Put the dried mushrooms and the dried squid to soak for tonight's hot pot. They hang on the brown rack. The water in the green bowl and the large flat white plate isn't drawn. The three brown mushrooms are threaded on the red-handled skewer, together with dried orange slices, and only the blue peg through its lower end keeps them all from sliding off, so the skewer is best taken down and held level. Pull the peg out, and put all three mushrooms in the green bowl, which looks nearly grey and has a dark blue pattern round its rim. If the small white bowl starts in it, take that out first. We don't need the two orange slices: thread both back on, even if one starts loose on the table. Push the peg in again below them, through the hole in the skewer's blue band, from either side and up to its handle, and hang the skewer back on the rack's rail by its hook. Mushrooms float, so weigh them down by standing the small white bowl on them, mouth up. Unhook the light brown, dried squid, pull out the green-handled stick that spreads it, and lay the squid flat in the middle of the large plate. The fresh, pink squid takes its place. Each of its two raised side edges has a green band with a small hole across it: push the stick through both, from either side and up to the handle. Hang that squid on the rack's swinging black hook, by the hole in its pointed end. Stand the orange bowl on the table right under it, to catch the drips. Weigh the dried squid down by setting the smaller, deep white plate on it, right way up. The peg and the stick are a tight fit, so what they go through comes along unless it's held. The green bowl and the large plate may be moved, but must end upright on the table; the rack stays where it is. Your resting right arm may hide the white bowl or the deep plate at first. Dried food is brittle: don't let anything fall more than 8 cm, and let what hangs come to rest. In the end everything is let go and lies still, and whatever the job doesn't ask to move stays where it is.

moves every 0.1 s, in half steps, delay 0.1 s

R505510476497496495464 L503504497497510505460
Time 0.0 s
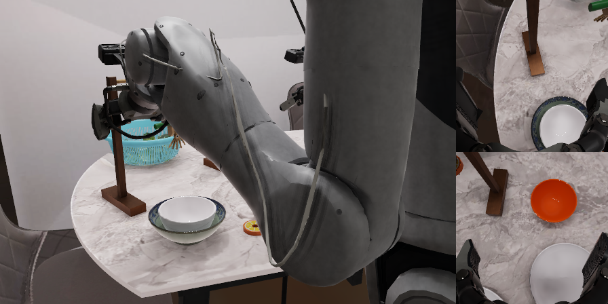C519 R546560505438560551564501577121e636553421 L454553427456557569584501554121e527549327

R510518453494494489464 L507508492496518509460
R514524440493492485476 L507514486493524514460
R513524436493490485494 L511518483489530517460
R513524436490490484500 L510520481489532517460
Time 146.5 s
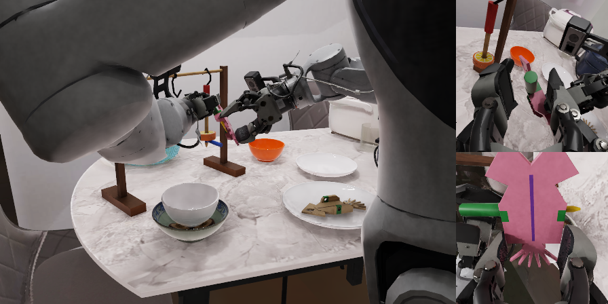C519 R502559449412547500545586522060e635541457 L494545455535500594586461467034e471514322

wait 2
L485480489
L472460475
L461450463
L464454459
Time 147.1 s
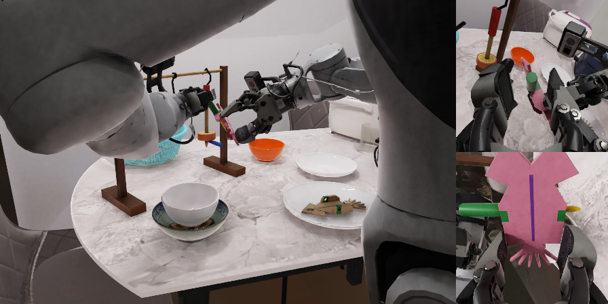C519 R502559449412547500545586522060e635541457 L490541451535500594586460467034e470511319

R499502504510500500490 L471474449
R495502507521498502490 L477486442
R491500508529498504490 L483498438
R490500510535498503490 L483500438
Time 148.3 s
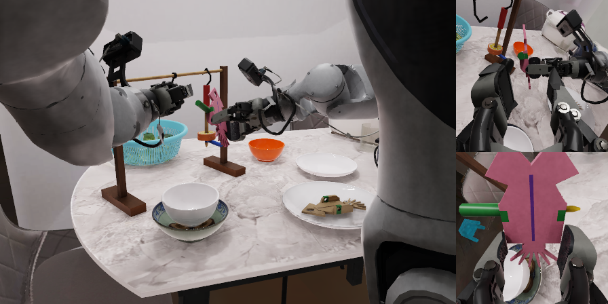C519 R497560456411534530545555571060e627539462 L481536428535499594586461467034e471496303

R482500510538508498490
R479500509536510496490e462512486
R479500509535512492490e457512481
R479502509533512491490
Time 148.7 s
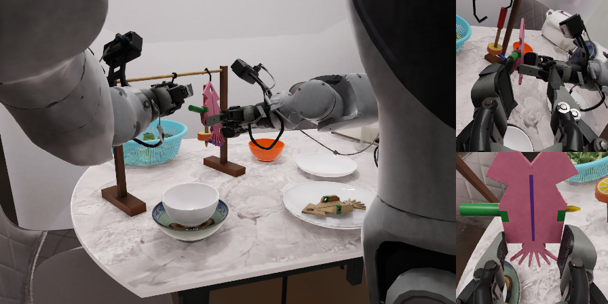C519 R494560459415527545552532579060e620540460 L481536428535499594586461467034e471496303

R477500509530514487490
R480502511527518484490e477558392
R483510514522522479490e466550391
R481514516521522475490e453532408
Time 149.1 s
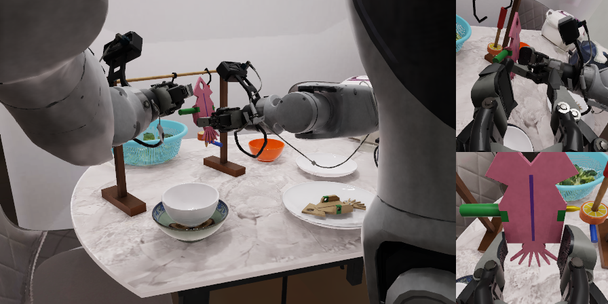C519 R490559462422522558561508579060e614546450 L481536428535499594586461467034e471496303

R479510515511514485490
R480506511499506496490
R485502514
R486496513e492508463
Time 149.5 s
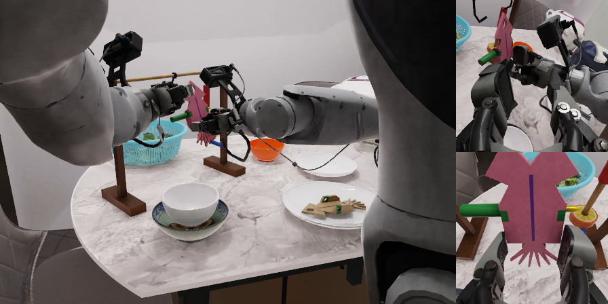C519 R486561466429525566568497573060e608549439 L481536428535499594586461467034e471496303

R488498511502500500490e494512454
R493508508
R491506508
R490500510500502500490e489504468
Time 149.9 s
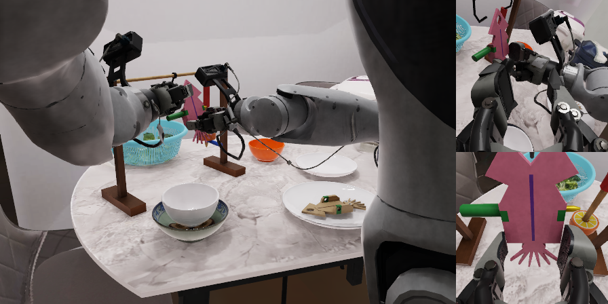C519 R484561468429524567568496573060e606550433 L481536428535500594586461467034e471496303

R493498508e493506457
R500504498
R502504498
hold
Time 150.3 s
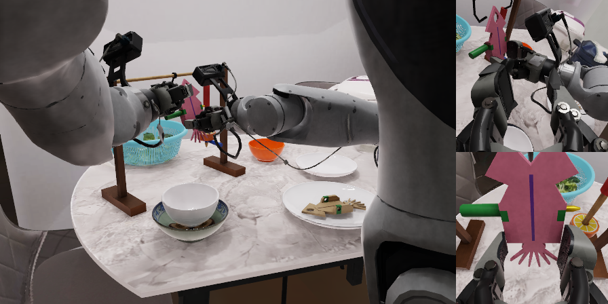C519 R483561469430524567568496573060e605551429 L481536428535500594586461467034e471496303

hold
R495502503
R491502508
R490502510
R490500510500502500490e485500470
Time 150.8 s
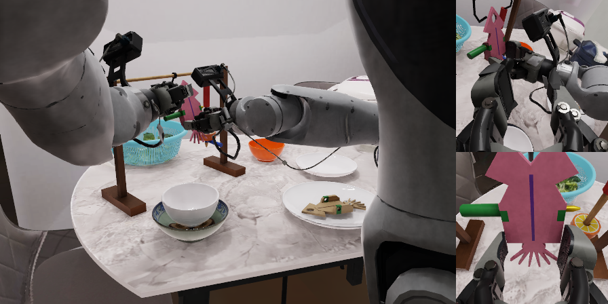C519 R482562470430524567568496573060e604551428 L481536428535500594586461467034e471496303

R490502510e486500462
R491508506
R491510508500500502490
R490508508
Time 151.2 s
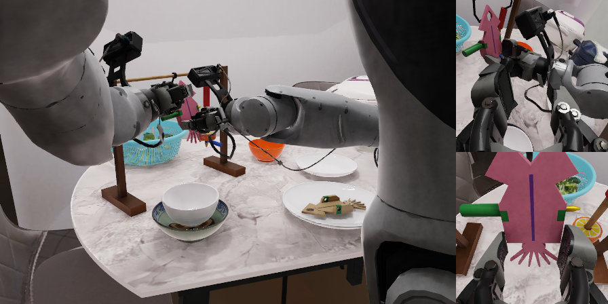C519 R480562472431524568569495572060e602551424 L481536428535500594586461467034e471496303

R492508510502500502490e491498486
R490504510e490498484
R495506505500502502490
R495506507503502503490
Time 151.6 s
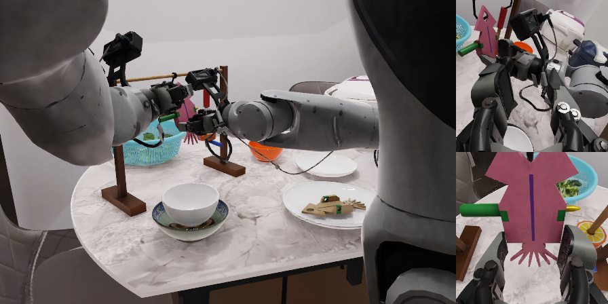C519 R478563473430522568569495573060e600551422 L481536428535500594586461467034e471496303

R493508508505500505490
R491510508505500505490
R492508510503500505490
R490506508503500505490
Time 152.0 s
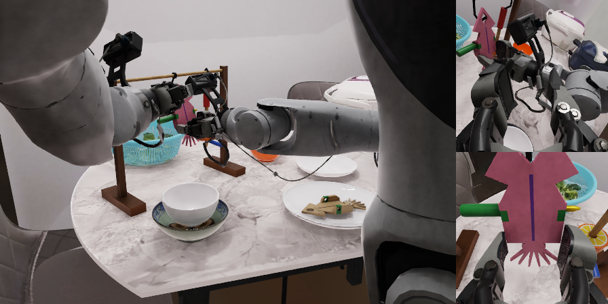C519 R477565475429517569569495572060e599550422 L481536428535500594586461467034e471496303

R492506510505500505490
R490508508505500505490
R490508510505500505490
R490508510505500505490
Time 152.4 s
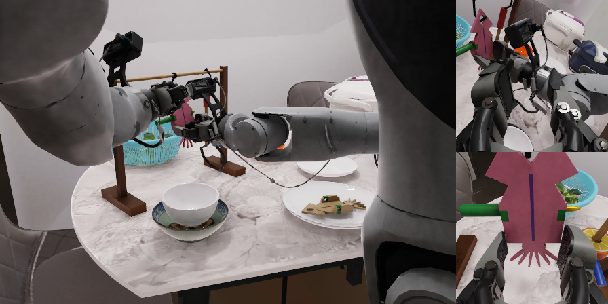C519 R475567477429512569569495572060e597550422 L481536428535500594586461467034e471496303

R495504507
R495504505502500502490
R491504508503500503490
R490508510503500505490
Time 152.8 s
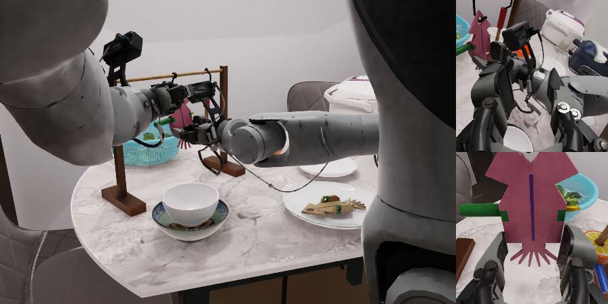C519 R474568478428508569569495572060e595549422 L481536428535500594586461467034e471496303

R490506510505500505490
R491506508
R493506506
R495506505e493496516
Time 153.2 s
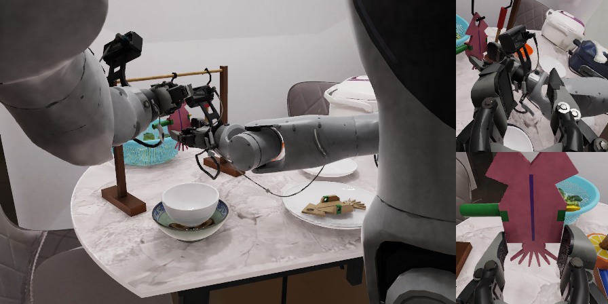C519 R472569479428505569569495572060e593548422 L481536428535500594586461467034e471496303

R497506503e496496517
R501510504
R500512502
R500500500
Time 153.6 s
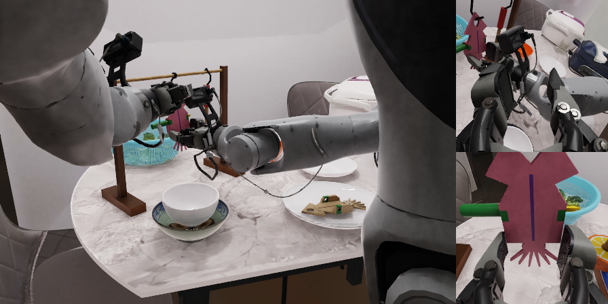C519 R472570480428504570569495572060e592547424 L481536428535500594586461467034e471496303

R500500500500500500490
hold
R502504500
hold
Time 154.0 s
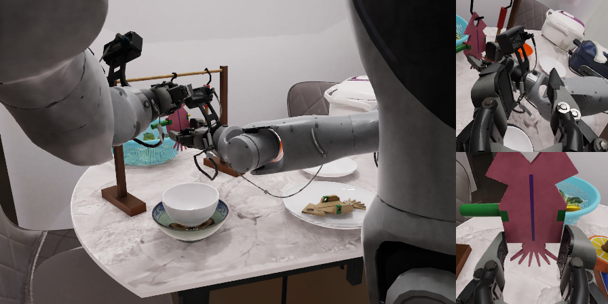C519 R472570480428503570569495572060e592547424 L481536428535500594586461467034e471496303

hold
R500502500500500500519
R500502500500500500519
R500500500500500500515
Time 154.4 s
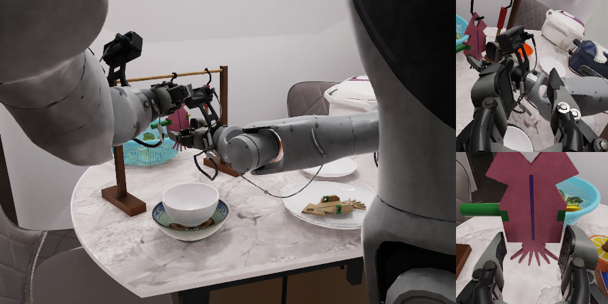C519 R472570480428503570569495572069e592547424 L481536428535500594586461467034e471496303

hold
hold
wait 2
R514500487
R526500476
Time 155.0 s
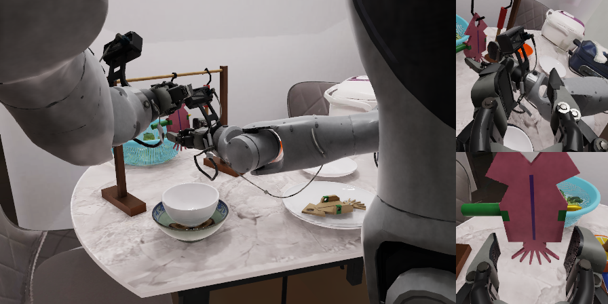C519 R472569480428503570569495572078e593547424 L481536428535500594586461467034e471496303

R536502466
R539502465
R539502463
R539502463
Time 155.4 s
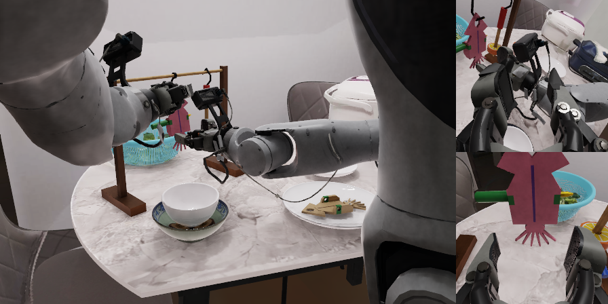C519 R478569473428503570570495572078e600550422 L481536428535500594586461467034e471496303

R540504487502494491462
R542508513502488483462
R551508536505484476474
R557508539507480474493e581504552
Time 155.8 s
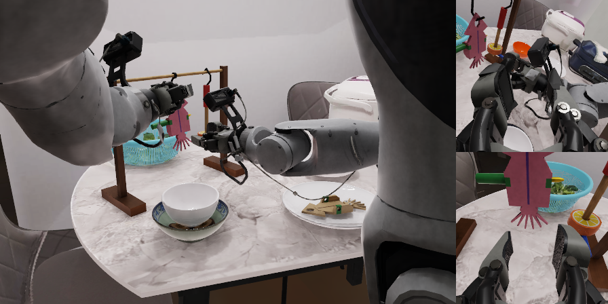C519 R486571472425510565564489576045e611553424 L481536428535500594586461467034e471496303

R561506544506480472500e581496552
R564510548506482472500
R562506548509482474500
R562510548506480472500
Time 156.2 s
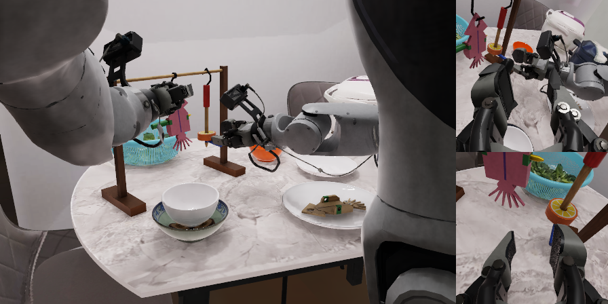C519 R497573479419524554548476584041e626552435 L481536428535500594586461467034e471496303

R560508548506480472500
R558504553508482472500
R557508553508480472500
R557506553508480472500
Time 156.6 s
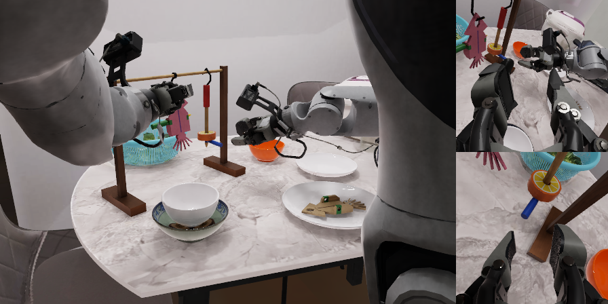C519 R508576487418540541528466589041e637546447 L481536428535500594586461467034e471496303

R557508557508482470500
R555506554506480472500
R555506556506480472500
R557508557508482470500
